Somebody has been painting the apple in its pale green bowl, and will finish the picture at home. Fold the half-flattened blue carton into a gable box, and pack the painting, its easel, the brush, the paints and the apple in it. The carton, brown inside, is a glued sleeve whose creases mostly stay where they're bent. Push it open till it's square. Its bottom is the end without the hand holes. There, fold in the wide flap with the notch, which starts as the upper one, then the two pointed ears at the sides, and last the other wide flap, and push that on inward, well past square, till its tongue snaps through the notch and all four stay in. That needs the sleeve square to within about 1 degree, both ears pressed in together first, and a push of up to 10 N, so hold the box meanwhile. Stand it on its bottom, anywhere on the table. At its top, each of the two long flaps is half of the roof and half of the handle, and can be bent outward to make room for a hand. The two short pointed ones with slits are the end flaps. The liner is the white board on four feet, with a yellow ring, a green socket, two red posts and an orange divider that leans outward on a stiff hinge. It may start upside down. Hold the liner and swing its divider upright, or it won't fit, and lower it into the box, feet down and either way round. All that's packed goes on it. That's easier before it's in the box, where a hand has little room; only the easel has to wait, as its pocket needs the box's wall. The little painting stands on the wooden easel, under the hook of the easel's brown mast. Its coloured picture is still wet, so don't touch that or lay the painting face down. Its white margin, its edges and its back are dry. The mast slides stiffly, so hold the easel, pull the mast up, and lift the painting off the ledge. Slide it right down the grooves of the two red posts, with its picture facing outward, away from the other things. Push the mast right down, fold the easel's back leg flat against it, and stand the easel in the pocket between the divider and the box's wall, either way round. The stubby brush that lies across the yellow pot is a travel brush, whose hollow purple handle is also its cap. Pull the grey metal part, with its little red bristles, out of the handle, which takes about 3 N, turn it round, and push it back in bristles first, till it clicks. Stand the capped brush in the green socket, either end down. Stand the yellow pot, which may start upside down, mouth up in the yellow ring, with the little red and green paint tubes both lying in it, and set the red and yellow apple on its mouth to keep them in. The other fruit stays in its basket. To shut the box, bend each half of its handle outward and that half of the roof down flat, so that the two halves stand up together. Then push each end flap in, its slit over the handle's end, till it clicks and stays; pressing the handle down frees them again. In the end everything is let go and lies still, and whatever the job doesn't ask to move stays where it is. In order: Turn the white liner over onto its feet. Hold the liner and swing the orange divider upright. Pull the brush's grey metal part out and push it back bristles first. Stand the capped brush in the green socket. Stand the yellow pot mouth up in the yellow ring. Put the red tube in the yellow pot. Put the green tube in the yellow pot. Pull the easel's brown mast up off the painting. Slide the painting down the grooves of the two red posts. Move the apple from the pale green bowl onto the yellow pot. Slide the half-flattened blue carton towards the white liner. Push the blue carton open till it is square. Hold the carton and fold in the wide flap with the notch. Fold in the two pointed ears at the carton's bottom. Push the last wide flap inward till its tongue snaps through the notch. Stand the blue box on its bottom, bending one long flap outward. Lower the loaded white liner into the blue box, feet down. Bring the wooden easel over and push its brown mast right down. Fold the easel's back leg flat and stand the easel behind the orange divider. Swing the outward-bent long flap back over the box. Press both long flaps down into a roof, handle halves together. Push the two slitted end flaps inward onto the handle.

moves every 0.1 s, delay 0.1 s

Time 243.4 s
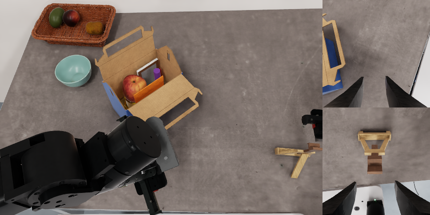C559 R583628307500600499599500487046 L494620297542583538533525409025

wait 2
R500511500
R500520500
R500522502
R500512504
R500509504
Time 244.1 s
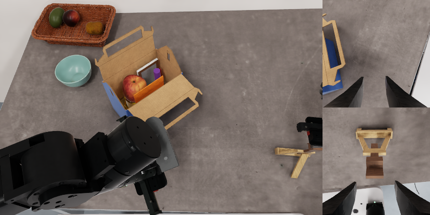C559 R583635306500600498599500487046 L494620297542583538533525409025

R500510503
R500511502
R500509503
R500508503
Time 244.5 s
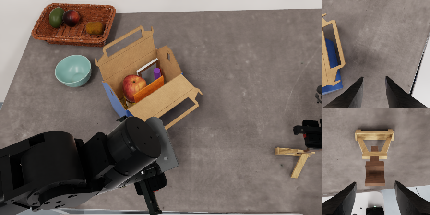C559 R583639306500600498599500487046 L494620297542583538533525409025

R500507503
R500507502
R500507502
R500504502500500500467
